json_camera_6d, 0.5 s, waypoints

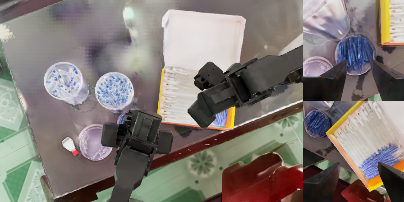R 150 -5 957, -30 13 94, 69 -66 31, 54. L -43 83 1022, -6 -25 97, 99 14 10, 34. Camera 1130, 0 -15 -99
{"right": {"position": [0.150, -0.005, 0.957], "rotation": [-0.661, -0.743, -0.104, 0.688, -0.655, 0.311], "gripper": 0.054}, "left": {"position": [-0.043, 0.083, 1.022], "rotation": [0.162, -0.959, -0.234, 0.985, 0.143, 0.096], "gripper": 0.034}}

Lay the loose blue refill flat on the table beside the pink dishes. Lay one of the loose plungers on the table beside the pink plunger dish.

{"right": {"position": [0.187, 0.016, 1.019], "rotation": [-0.093, -0.991, -0.097, 0.995, -0.097, 0.032], "gripper": 0.036}, "left": {"position": [-0.043, 0.085, 1.031], "rotation": [0.163, -0.963, -0.217, 0.984, 0.142, 0.109], "gripper": 0.030}}
